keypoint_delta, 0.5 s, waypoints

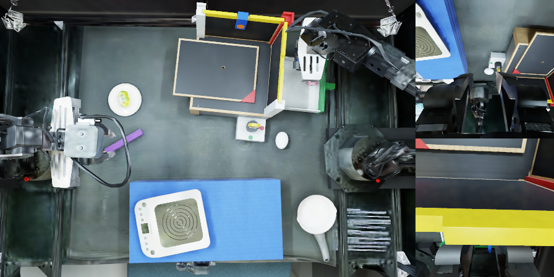R 267 727 264, 10 99 1, 6 -1 100, 19. L -183 552 30, 55 84 1, -1 0 100, 28. Camera 848, 2 100 8, 100 -2 0

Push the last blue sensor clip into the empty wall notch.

R506400440416493529397488488 L585498547570448449506463417
